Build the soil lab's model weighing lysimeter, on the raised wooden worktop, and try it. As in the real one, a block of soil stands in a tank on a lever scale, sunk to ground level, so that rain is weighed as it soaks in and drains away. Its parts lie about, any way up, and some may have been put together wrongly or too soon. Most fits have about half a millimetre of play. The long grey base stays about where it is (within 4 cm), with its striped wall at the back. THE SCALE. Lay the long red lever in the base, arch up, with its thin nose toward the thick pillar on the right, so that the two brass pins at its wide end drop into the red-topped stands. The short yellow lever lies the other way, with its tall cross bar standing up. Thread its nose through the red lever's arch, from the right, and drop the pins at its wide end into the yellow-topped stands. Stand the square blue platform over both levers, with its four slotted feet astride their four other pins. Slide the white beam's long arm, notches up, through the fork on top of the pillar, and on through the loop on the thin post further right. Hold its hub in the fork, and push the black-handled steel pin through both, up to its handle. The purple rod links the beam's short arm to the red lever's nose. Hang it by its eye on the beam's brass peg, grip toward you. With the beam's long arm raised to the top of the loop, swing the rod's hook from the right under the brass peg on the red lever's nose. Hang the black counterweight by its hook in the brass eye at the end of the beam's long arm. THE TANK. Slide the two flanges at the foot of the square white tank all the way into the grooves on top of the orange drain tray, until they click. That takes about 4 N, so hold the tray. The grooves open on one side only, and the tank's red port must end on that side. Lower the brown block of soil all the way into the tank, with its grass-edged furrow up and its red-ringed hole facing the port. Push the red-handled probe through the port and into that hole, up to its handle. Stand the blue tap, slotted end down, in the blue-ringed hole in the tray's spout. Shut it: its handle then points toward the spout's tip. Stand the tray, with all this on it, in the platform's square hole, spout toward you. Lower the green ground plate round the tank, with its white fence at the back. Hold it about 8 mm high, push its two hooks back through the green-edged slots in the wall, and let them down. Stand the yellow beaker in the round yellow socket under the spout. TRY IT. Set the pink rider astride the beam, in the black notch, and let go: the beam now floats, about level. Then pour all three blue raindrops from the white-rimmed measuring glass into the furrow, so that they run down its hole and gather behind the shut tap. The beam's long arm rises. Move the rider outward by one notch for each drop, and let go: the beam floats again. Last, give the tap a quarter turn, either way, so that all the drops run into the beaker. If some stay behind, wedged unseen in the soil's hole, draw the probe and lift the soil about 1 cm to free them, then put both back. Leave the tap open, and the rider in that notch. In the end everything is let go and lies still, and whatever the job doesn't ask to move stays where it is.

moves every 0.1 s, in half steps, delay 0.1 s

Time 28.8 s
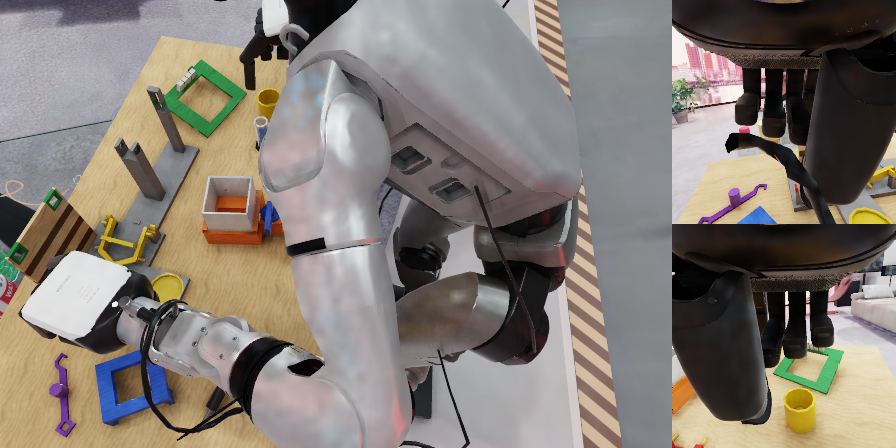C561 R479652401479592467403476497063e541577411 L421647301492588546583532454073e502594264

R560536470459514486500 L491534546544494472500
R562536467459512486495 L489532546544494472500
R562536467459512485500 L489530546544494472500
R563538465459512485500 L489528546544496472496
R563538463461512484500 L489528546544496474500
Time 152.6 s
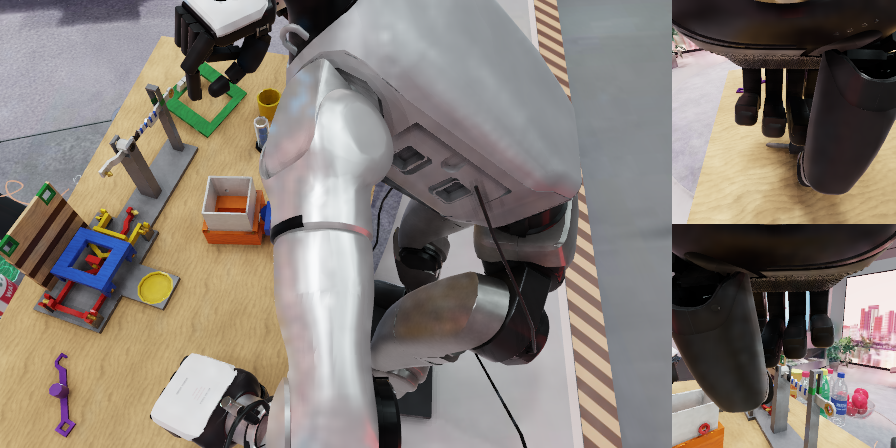C561 R452635383466583455439444443023e504572420 L458673276520594528585498447015e499582260

L498500500502500500492
hold
hold
hold
hold
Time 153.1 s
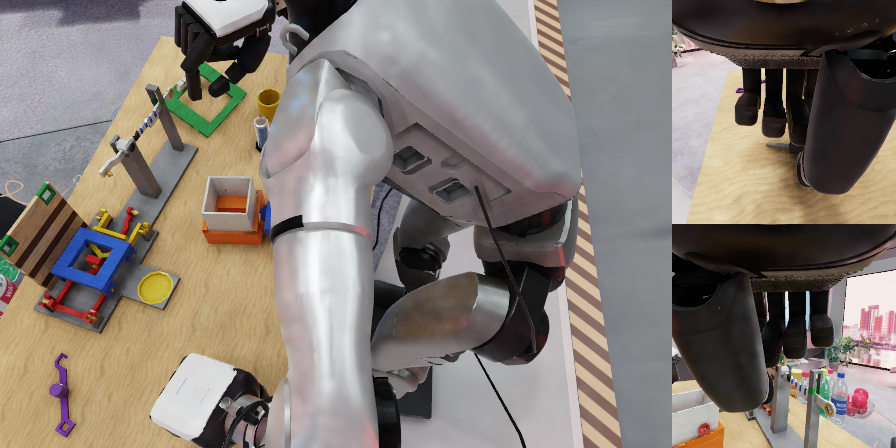C561 R452635383466583455439444443023e504571420 L458673276520594528584498446015e498581260

R484490525503510495500 L498482502500502500492
R469480548505518493500 L497464509
R459474559507524491500 L494454515502504502492
R457464558505526493500 L481458544505512505492
R458456562505528493500 L474464565505520505492
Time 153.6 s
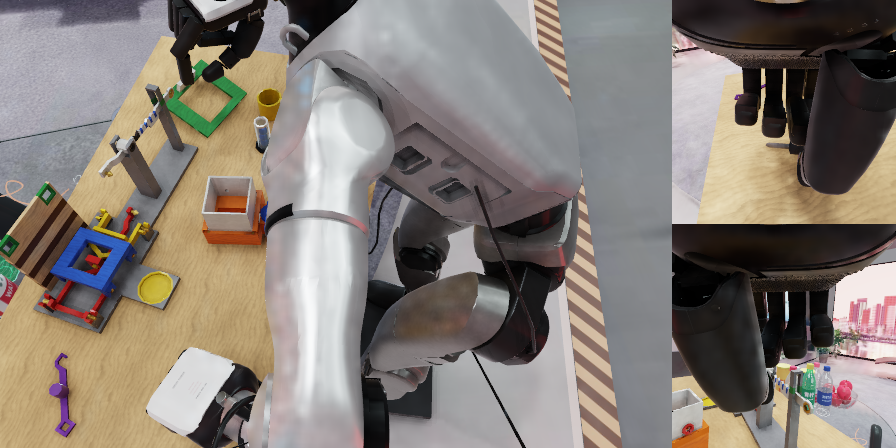C561 R447631393466587464430451448023e505565419 L457666279521594527581498442015e495576260

R461454561503528493500 L476470575505526505492
R466452562501528494500 L480472576505528503492
R473454567499530494500 L480472576507530503492
R482466574499530492500 L478470577507530503492
R509510553497520482500 L486480553504520501492
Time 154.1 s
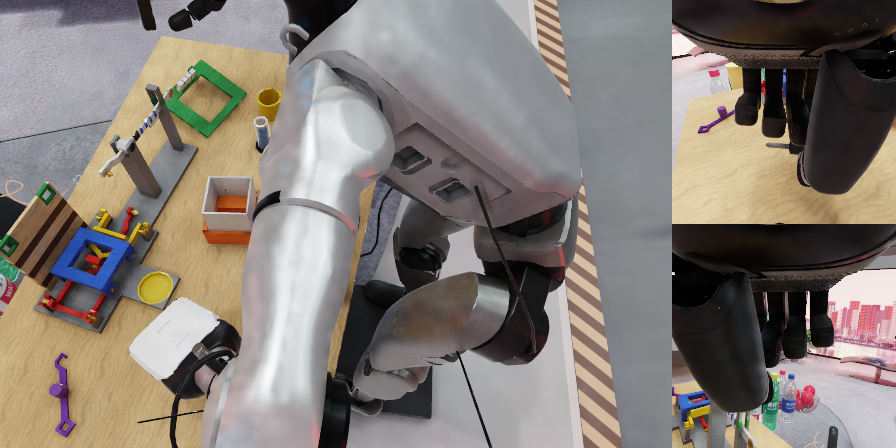C561 R438617404457585470424448460023e509561417 L452661293524594525569501428015e491573260

R517526530499510484500e521514503 L497488529504510501492
R506508513499506494500e512508502 L500494514
R500502510 L500496510
R503508508 L499496508
R497498507 L499496508
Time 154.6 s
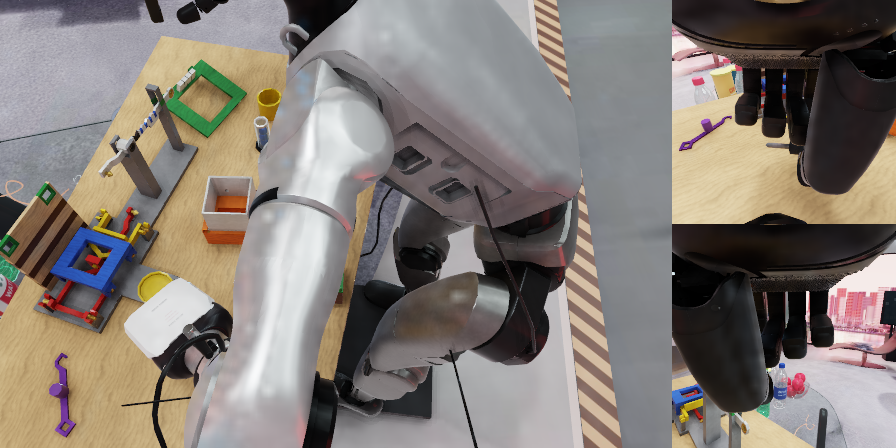C561 R441621407464589471418455463023e514563418 L451660296525593525567502426015e489573260

R492494503 L499496506
R494492501 L499498506
R494492501 L499498504
R496494501
R498496500
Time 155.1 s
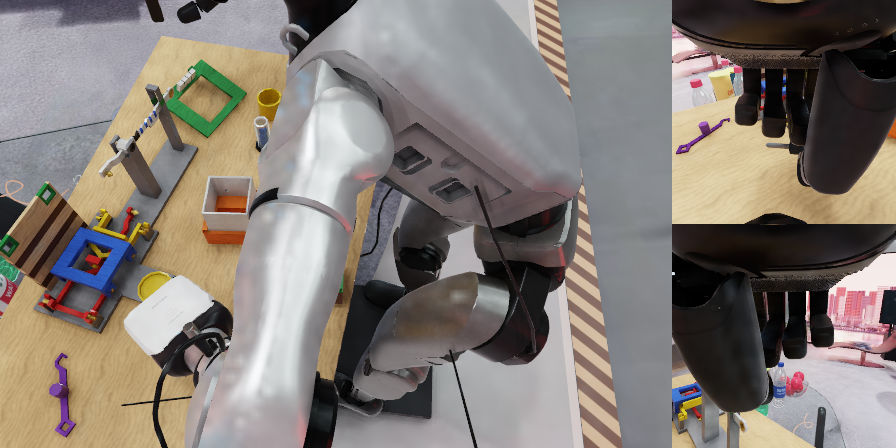C561 R441621407463589472419455464023e514563418 L451660297525593525566503425015e489573260

hold
hold
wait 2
R494508491497486494500
R489516480492474489500
R485522472489464486500
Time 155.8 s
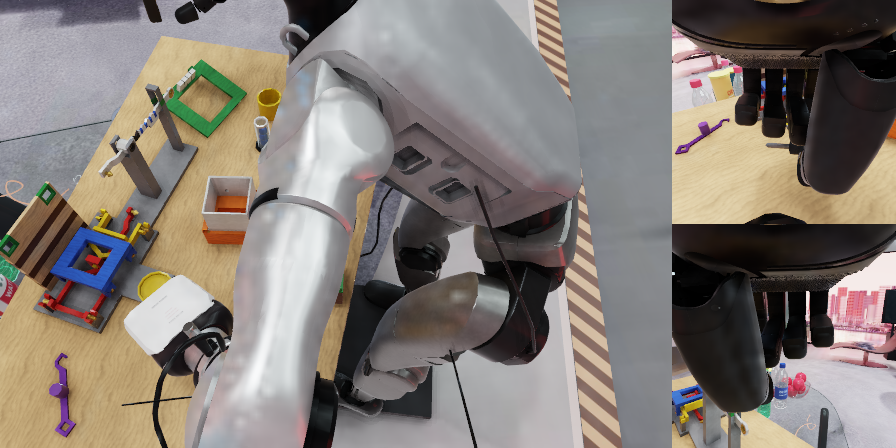C561 R439622405467588466420455460023e510566419 L451660297525593525566503425015e489573260

R489520471491462485500
R490520467489462486500
R494520466488462486500
R501522457486464486500
R509524454485466484500
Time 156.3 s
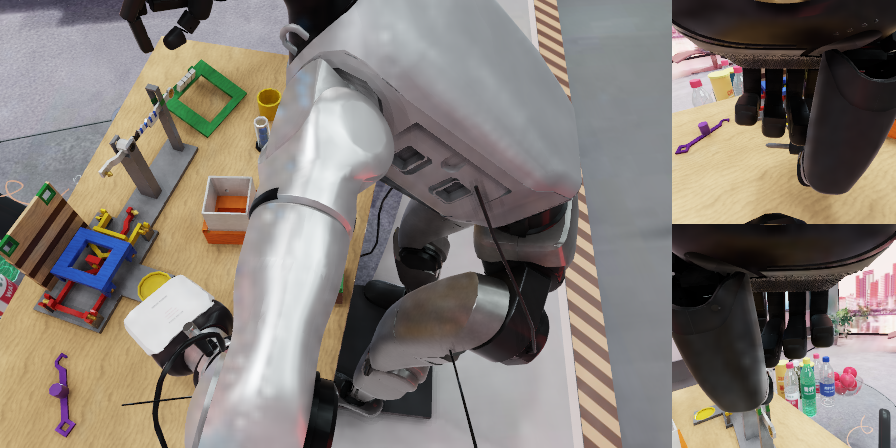C561 R435627395488586450431457442023e495579419 L451660297525593525566503425015e489573260

R517524446484470487500
R524530437481470485500
R521524458488480490500
R529524455489484494500 L488492524502510500492
R534518448487486496500 L476484549504520501492
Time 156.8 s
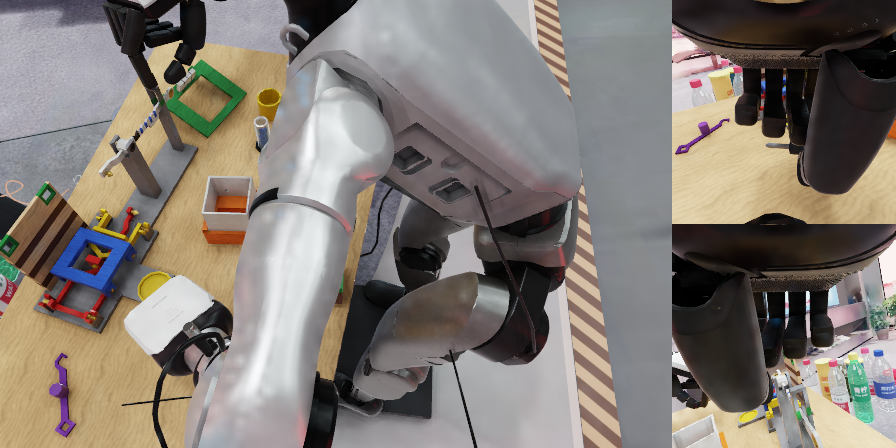C561 R438632384505580440439455435023e483587414 L451659298525593525565503424015e488573260

R530508426480484501500 L468478564507528503492
R527500418479488508500 L472478565509530503492
R536502421479492508500 L476478565509530503492
R536498421479496510500 L477480559507528503492
R536496421480500511500 L481482558504528501492
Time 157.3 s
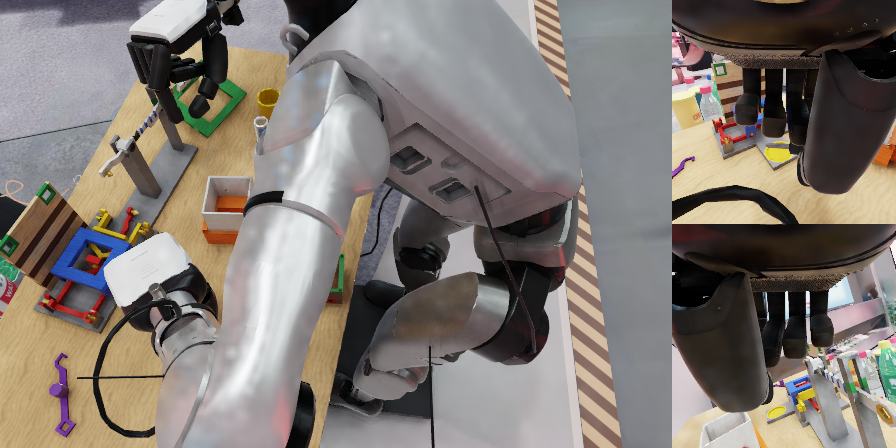C561 R448637369510571431444446437023e490591416 L443654314528592527548511413015e485576262

R542498426482504511500 L483482558504528501492
R545500428482504513500 L483482558506528501492
R549502427484504513500 L485482557506528501492
R553504430486504511500 L487482557506528501492
R562508433487504508500 L489482555506528501492
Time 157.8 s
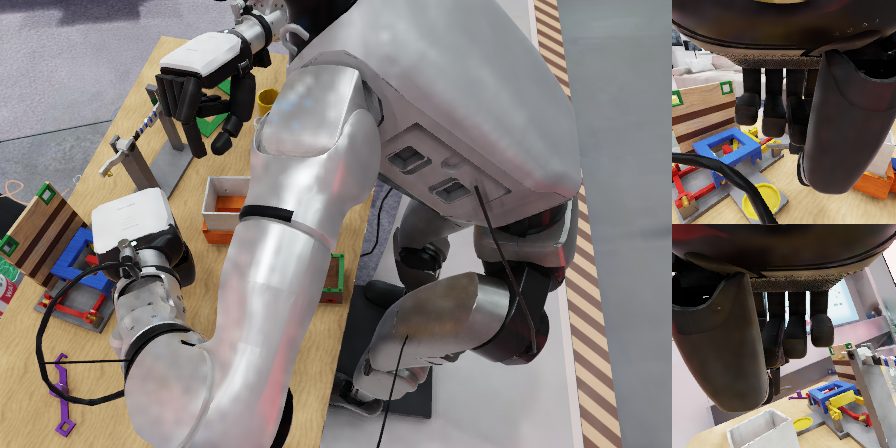C561 R458640356502564423445437445023e498593418 L439649329532591525528517405015e481583264

R564512437491502508500 L489480555506526501492
R570516436495498507500 L489478557506526501492
R575516437497494505500 L489476557507526503492
R555508454497494505500 L490474560509528503492
R536500472498494502500e516512497 L492474560509528503492
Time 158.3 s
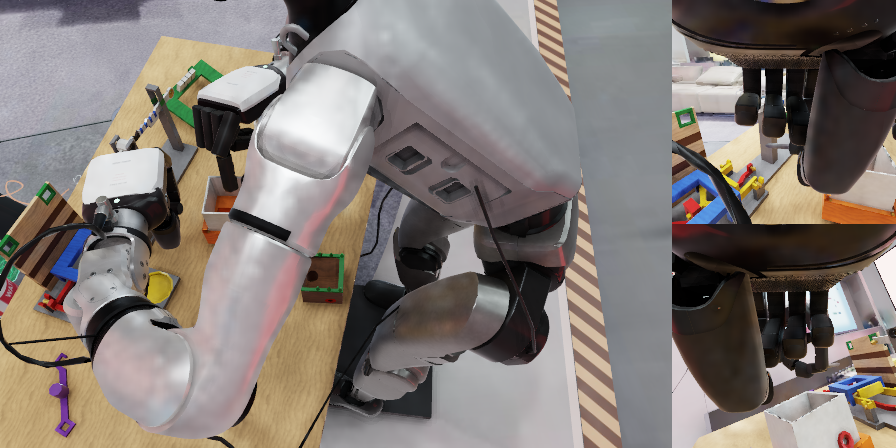C561 R468643346496562422445433450023e502596417 L437645344535591523506522403015e474590270

R524496484498494500500 L493476556508526501492
R519492483496492501500 L495484533506516501492
R519490483494492501500 L494482527506512501492
R522494484496492499500 L492476528507510503492
R516496489498494498500 L492468536509512503492
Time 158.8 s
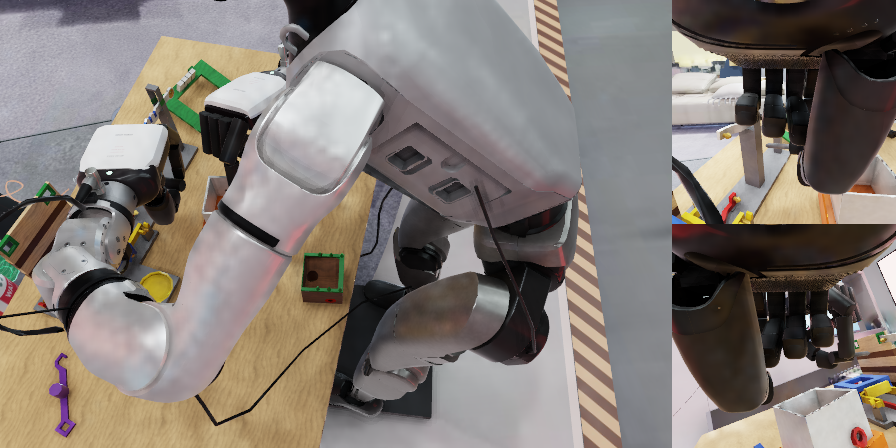C561 R470643345497562422446433449023e504597417 L438643352538590520492525404015e468593276

R513496492 L493472530507508503492
R509498494 L492476526506508501492
R506500497 L490474526509506503492
L490474526509506503492
L489476520509502503492
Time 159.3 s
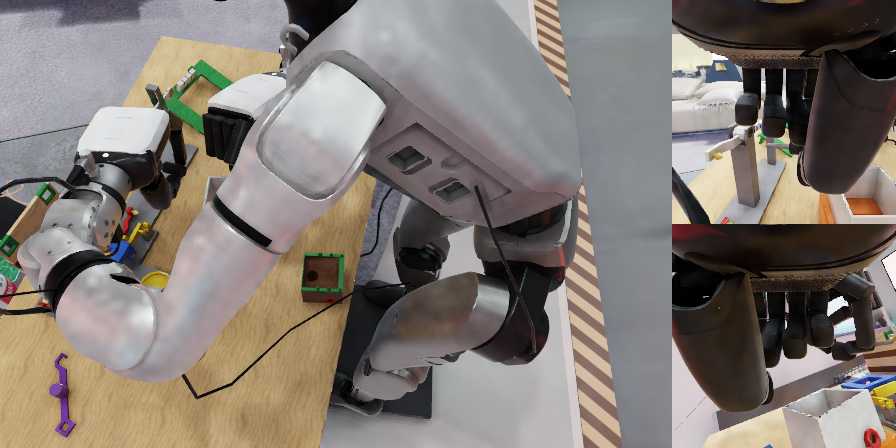C561 R471643344499561421447433448024e504597417 L439641356539590518485526405015e464594279

L489476522509504503492
L488478524509504503492
L489480522509502503492
L488480516506500501492
L488478514507498503492
